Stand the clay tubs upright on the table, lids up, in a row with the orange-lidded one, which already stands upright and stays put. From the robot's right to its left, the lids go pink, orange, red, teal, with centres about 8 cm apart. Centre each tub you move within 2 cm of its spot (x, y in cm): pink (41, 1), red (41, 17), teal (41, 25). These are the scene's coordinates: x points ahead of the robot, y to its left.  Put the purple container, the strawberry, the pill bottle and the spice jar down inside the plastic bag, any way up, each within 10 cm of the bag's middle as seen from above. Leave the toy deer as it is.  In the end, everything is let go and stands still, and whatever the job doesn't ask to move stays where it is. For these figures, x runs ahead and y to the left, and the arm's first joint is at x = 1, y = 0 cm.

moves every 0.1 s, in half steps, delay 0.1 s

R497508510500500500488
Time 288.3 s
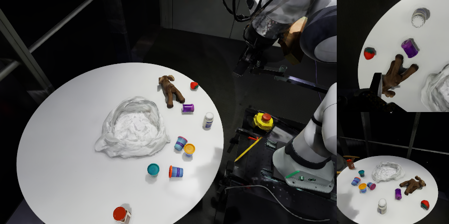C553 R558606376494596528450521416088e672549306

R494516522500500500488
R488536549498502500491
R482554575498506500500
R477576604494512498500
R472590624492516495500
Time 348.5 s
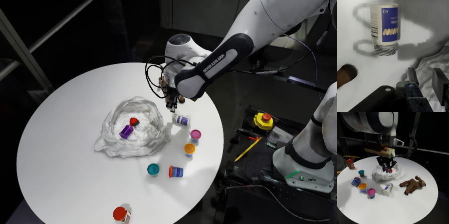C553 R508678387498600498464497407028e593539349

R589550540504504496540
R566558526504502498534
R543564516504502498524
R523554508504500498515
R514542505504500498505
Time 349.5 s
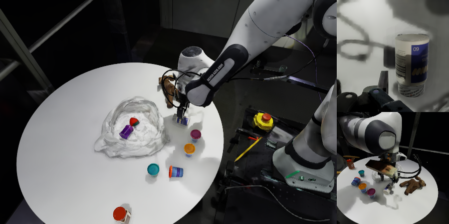C553 R519692392499600498461498408076e589542353

R507494509
R507494509
R507494509
R507494509
R507494507
R506494504
R504494500
R504494498
R504494496
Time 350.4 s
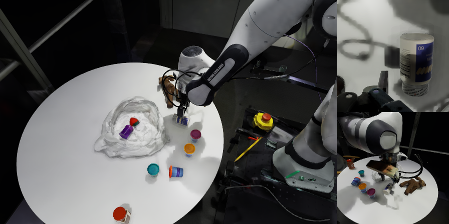C553 R520692393499600500462499408076e589542353

R504494498
R504494498
R504494498
R504494498
R504494496
R502494496
R502494496
R504494496
R504494498
R504494498
R502506498
R502518500
R500544502
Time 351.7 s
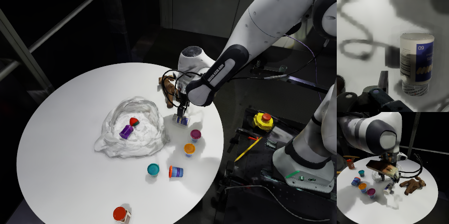C553 R520692393499600500462500408076e589543354

R496570504
R496586504
R496590504
R492580505
R489568507
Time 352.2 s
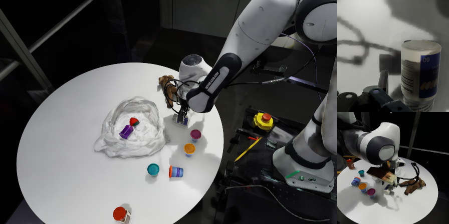C553 R521702393499600500462500408076e583547356

R487546509
R487530507
R487520507
R490514505
R492512505
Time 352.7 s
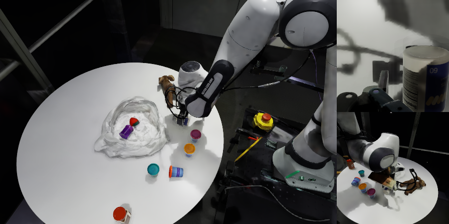C553 R520708393500600500462500408076e579551359

R494512503
R494514503498502500460
R494514503498502500460
R494514503498502500460
R494514503498502500460
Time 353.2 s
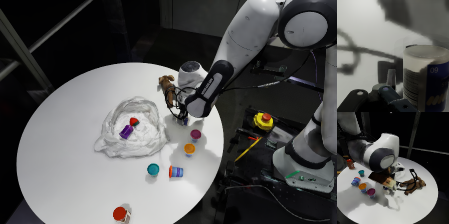C553 R520709394500600500462500408057e579551359

R494512503498502500460
R494512503498502500460
R494512501498502500460
R496512502498502500460
R496512502
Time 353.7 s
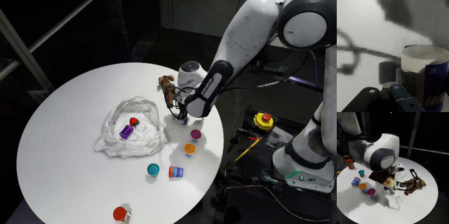C553 R520709394500600501462500408046e578552359

R496512502
R496512502
R496512502
R496512502
R496512500
R498512498
R498512498
R500512496
R500512496
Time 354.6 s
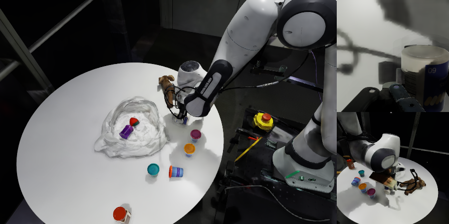C553 R519709394499600501461500408046e579551359

R500498496
R500484496
R498448496
R499412494498504498490
R481366482498512498490
R464330471498520498490
R428344446498526498490
R400374425500528498490
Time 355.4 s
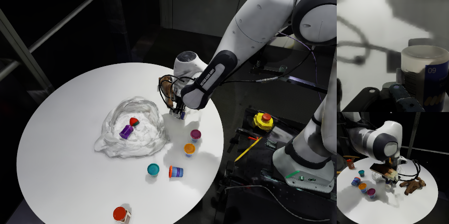C553 R514696395499600500455500411046e583547356

R385430416500526498490
R379478416498526496490
R386516426498524496490
R391538441499524494490
R404552454499520494490
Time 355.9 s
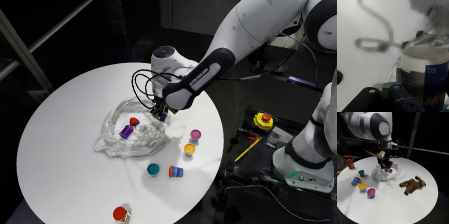C553 R493685380497600500441498420046e581546349

R411556460501518494490
R428558470501514494490
R444558475500510496490
R463556485500504496490
R475552492
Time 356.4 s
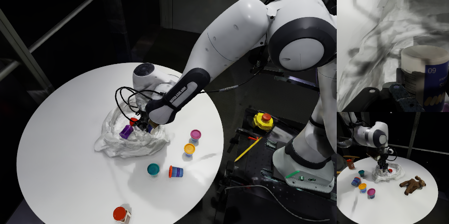C553 R479697373499600499433498426046e568557349

R484542497
R486534497
R488522497
R490512495
R490500495
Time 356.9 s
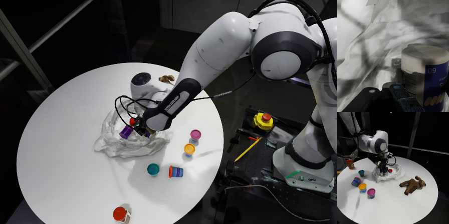C553 R477707373500600499432499426046e563564350

R492492495
R492488495
R494486496
R494486496
R496488496
R497488494
R497488494
R497488494
R497488494
R497488494
R496488496
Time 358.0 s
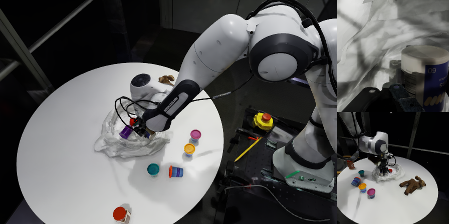C553 R477708373500600499432499426046e562565350

R498488496
R502490500
R504492502
R506492502
R506492502
R506492502
R506492502
R506492502
R506492502
R506492502
R506492502
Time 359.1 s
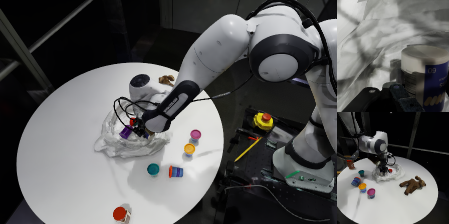C553 R476707372499600499433499426046e562565350

R506494501
R508498499
R508500497
R508502497
R506500499
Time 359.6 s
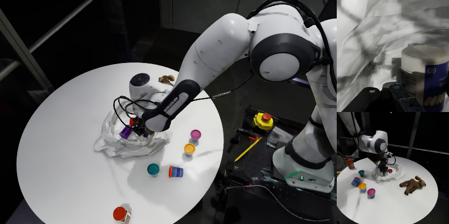C553 R476706373499600500433499426046e562564349

R506500499
R506500499
R506500499500502498522
R506498499500500498522
R506498499500500498522
R506498497500500498515
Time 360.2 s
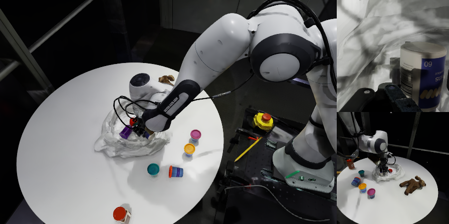C553 R476706373499600500432499426058e563564349

R508490497500500498505
R508482497
R513456485
R520432474
R537422439491486487500
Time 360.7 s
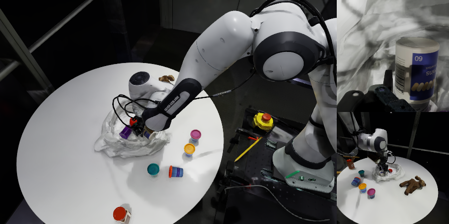C553 R475702372498600500432499426068e564562348

R554420408484470479500
R564434383478452470511
R565450371475442464511
R565468369475436460509
R561480373475434458500
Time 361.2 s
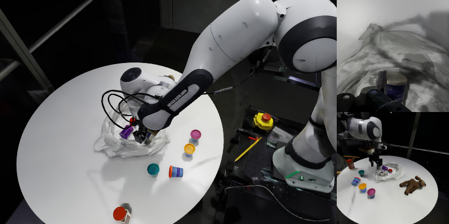C553 R484690355515599494449502414079e570554344

R554490378480434456500
R548496382482434456500
R543514393485442461500
R538530405487450465500
R532548432490466477500
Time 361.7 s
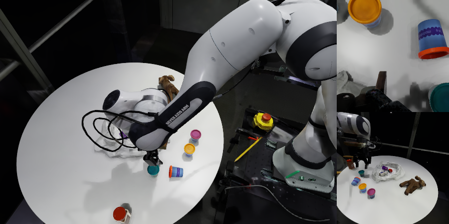C553 R498686333543590497485503401079e568555339

R528560456491480485500
R518556477491490491500
R513546491490494495500
R502532494492494497500
R497522494492496501500
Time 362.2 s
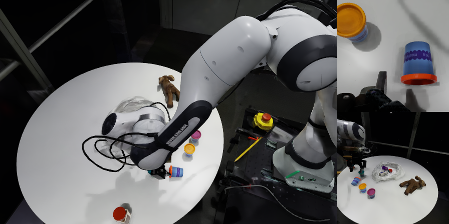C553 R504693326551586501496503400079e564559337

R491518493492496501500
R491516491492496501500
R491516491492496501500
R491516493492496501500
R491516491492496501500
R491516491492496501500
R491516491492496501500
R491516491492496501500
R491516491492496501500
R491514491492498501500
R491512493494500501500
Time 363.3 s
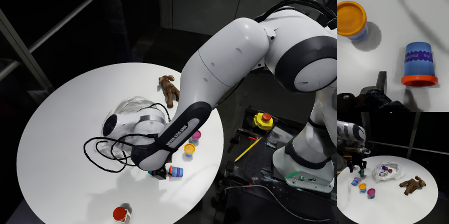C553 R504694326551586501497502400079e564560337

R492506495
R492502495
R493500493
R493500493
R493500493
R494500496
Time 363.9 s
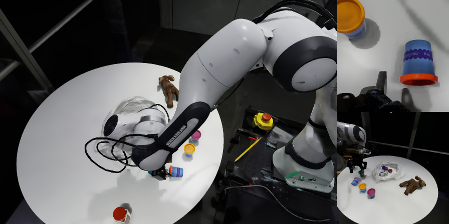C553 R504695326551586500498501400079e563560337

R494500496
R496500498
R498500496
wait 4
R504510496
R510520497
R522542496498504500500
R534560497
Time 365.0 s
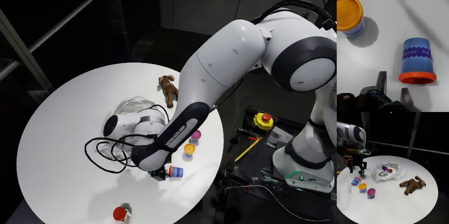C553 R504696326550586499498500400079e562561338

R544568498
R548566498
R544554500
R538542501
R528524502
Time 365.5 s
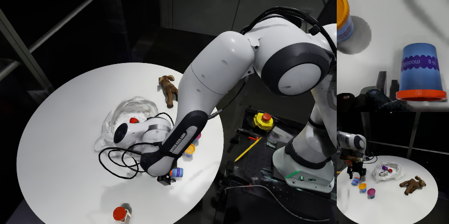C553 R509708325551586497497498400079e560565339

R520510506
R513502507
R511498507
R513500507
R513500507
R513500507504502500460
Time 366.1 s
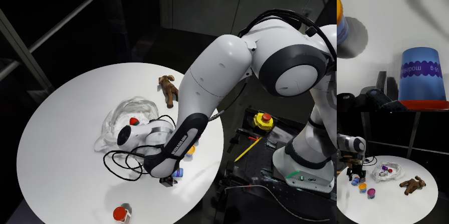C553 R511711324551586496497498400079e559566339

R513502507504502500460
R513500507504502500460
R513500507504502500460
R513500507504502500460
R513500507504502500460
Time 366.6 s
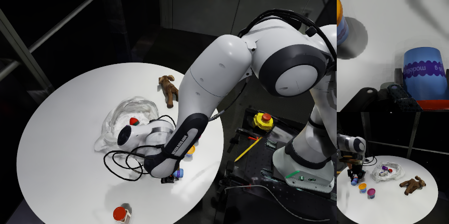C553 R511711324551586496497498400049e559566339

R513500507504502500460
R513500507504502500460
R513500507
R513500507
R511500507
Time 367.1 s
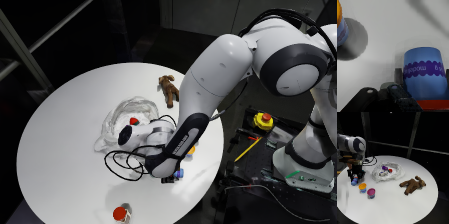C553 R511711325550586496496498400049e560565339

R508500505
R504500502
hold
hold
hold
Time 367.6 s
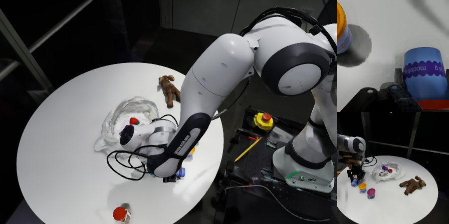C553 R513711326551586497495499400049e560564339

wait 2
R498486498
R498472498
R498460500501512510490
R496448500502522520490
R496444500505538535460
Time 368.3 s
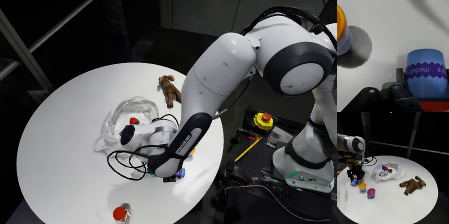C553 R513710326549587497494501400047e562563338

R500442500506550547460
R506444502510558551460
R514446505514562553490
R517448507518564552490
R517450507522564552490
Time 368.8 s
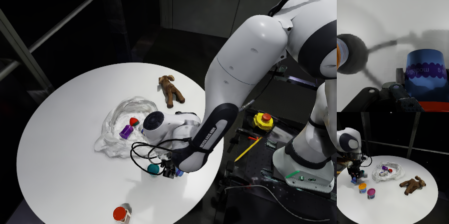C553 R511705327520598494463501407046e573551337

R516452505524558544490
R512456503525550538490
R506460501521540532490
R500466502518534528490
R498472504516530521490
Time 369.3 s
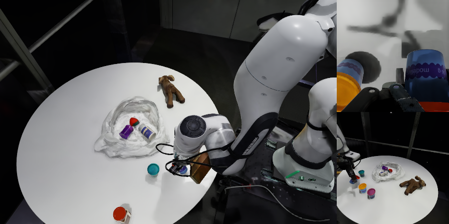C553 R514701329494600507434501425046e582543328

R494476505516528519490
R491478507517526517490
R489480507517526517490
R489484509519526516490
R489488511521526516490
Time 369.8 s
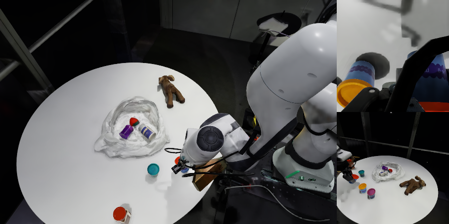C553 R516698329485597519421500439046e587542318

R487492513525526516490
R487496517527526514490
R486498521531530515490
R486498525535532515490
R482498527539534513490
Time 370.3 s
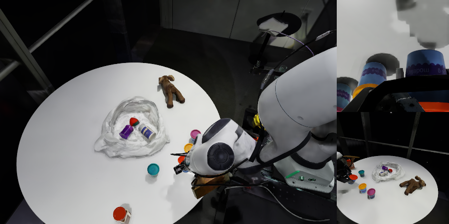C553 R519697330482593533411499455046e591544305

R478498524541534513490
R472500522541532513490
R468504519539530511490
R468520517529522508490
R471534512520514506490
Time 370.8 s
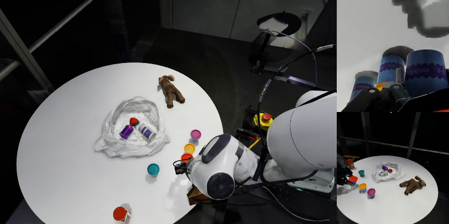C553 R521698333485583553403500474046e593549291

R473542508514506503490
R475542506510504501490
R474538502
R472532498
R472522496
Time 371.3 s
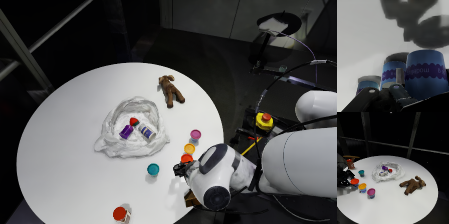C553 R521704335486579560402500478046e591557283

R472516494
R475512492
R475510490
R477510490
R477510490
R479510490
R479510490
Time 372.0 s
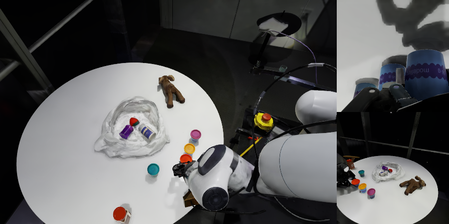C553 R520705336486579560402499478046e590558282

R480508494
R484506497
R486506497
R488504497
R492502499
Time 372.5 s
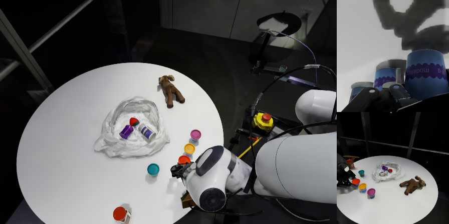C553 R518706335486579560402499479046e588559282

hold
hold
hold
hold
hold
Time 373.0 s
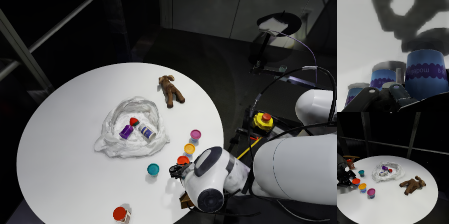C553 R517706335486579560402499478046e588560282

hold
hold
hold
R502498498500500500522
R502498496498500500522
